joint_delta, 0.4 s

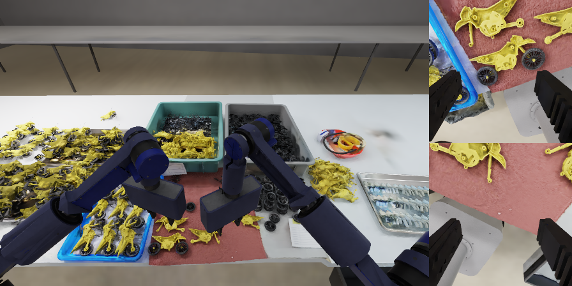R joints 2 101 52 -66 26 113 13, 619 -38 120, -1 1 -100, 50 -87 -1, 51. L joints -11 97 -40 -70 -43 114 -35, 641 149 124, 1 -1 -100, -35 -94 0, 51. Base. Camera 326 0 653, 78 0 -63, 1 -100 0

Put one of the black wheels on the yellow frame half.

R500500500500500500500499 L500500500500500500500498 B519501500
